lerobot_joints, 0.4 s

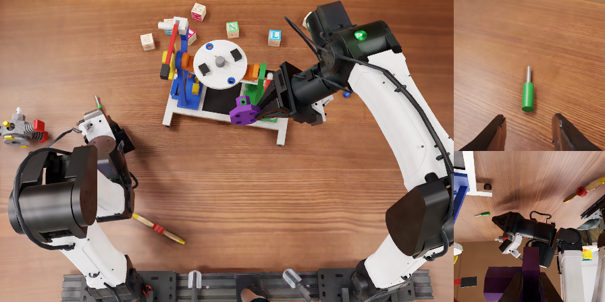R joints 16 106 99 -77 -47 104, 315 -27 231, -14 72 -68, -99 -12 8, 12. L joints 6 112 17 72 -15 -8, 373 334 42, 86 34 -37, 38 -92 3, 35. Camera 37 35 886, 30 0 -95, -1 -100 -1
{"right_j1.pos": 16.4, "right_j2.pos": 106.3, "right_j3.pos": 98.7, "right_j4.pos": -76.7, "right_j5.pos": -46.6, "right_j6.pos": 104.3, "right_grip.pos": 13, "left_j1.pos": 5.7, "left_j2.pos": 111.8, "left_j3.pos": 17.2, "left_j4.pos": 72.1, "left_j5.pos": -14.8, "left_j6.pos": -8.2, "left_grip.pos": 37}

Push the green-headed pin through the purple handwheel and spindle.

{"right_j1.pos": 16.4, "right_j2.pos": 106.3, "right_j3.pos": 98.7, "right_j4.pos": -76.7, "right_j5.pos": -46.6, "right_j6.pos": 104.3, "right_grip.pos": 0, "left_j1.pos": 5.6, "left_j2.pos": 113.7, "left_j3.pos": 17.3, "left_j4.pos": 72.8, "left_j5.pos": -15.1, "left_j6.pos": -6.8, "left_grip.pos": 38}
